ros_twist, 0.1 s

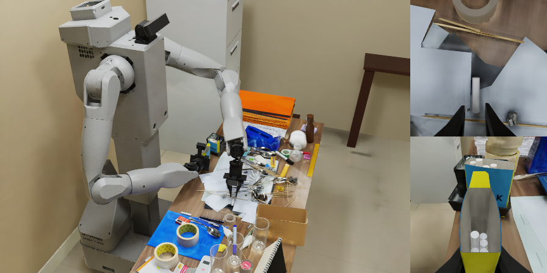R 321 114 39, 0 96 -29, 100 0 0, 25. L 540 -113 45, 6 -36 -93, -99 -17 0, 20. Camera 890 -1451 1310, -28 78 -56, 94 34 0

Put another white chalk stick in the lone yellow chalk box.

right_twist: {linear: {x: 0.000, y: 0.000, z: 0.000}, angular: {x: 0.00, y: 0.00, z: 0.00}}
right_gripper: {position: 0.022}
left_twist: {linear: {x: -0.012, y: -0.010, z: -0.040}, angular: {x: 0.00, y: -0.05, z: -0.01}}
left_gripper: {position: 0.021}
